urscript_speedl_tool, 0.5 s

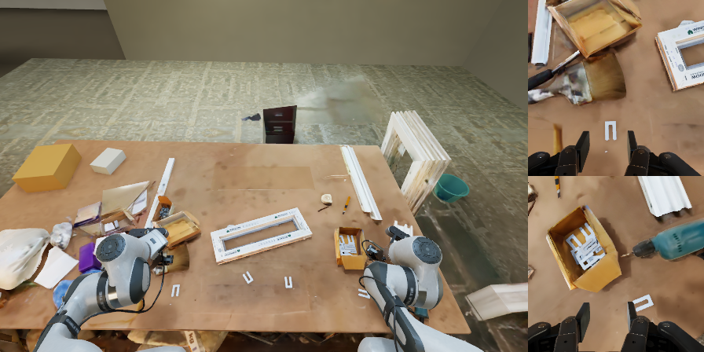R 461 888 390, 9 94 32, 78 13 -62, 44. L -368 890 378, 0 95 30, 100 -1 5, 44. Camera 1151, 2 73 69, 100 -2 0

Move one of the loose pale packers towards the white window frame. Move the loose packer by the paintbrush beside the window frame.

speedl(in_tool([-0.043, 0.040, 0.115, -0.17, -0.11, 0.62]), a=5) # right
rq_move(129) # right
speedl(in_tool([-0.048, -0.006, 0.121, 0.00, -0.18, -0.02]), a=5) # left
rq_move(128) # left
